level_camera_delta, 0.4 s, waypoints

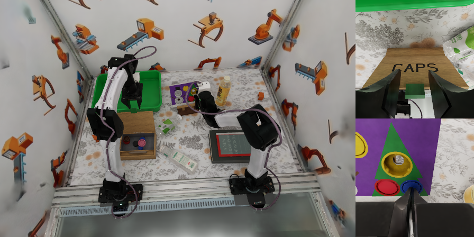R 94 857 658, -18 32 93, 98 -1 19, 0. L -233 777 558, 0 100 7, 100 0 3, 44. Camera 950, -2 85 52, 100 2 0

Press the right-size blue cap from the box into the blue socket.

R500493492501500500500 L500506501501500500501
